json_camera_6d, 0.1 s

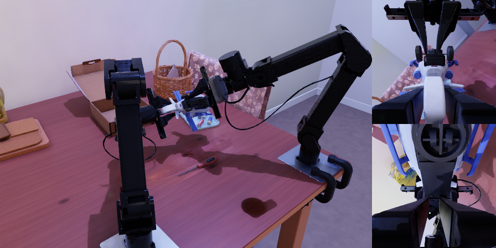R 9 -74 1047, -89 33 31, 29 94 -17, 14. L -32 -49 1087, 85 -19 49, 31 94 -17, 24. Camera 633, 0 -87 -50
{"right": {"position": [0.009, -0.074, 1.047], "rotation": [0.347, 0.067, 0.936, 0.287, 0.942, -0.173], "gripper": 0.014}, "left": {"position": [-0.032, -0.049, 1.087], "rotation": [0.421, -0.298, -0.857, 0.308, 0.935, -0.174], "gripper": 0.024}}

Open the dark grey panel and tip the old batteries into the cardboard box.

{"right": {"position": [0.011, -0.074, 1.047], "rotation": [0.351, 0.056, 0.935, 0.293, 0.942, -0.166], "gripper": 0.000}, "left": {"position": [-0.032, -0.049, 1.087], "rotation": [0.423, -0.296, -0.856, 0.308, 0.936, -0.172], "gripper": 0.000}}
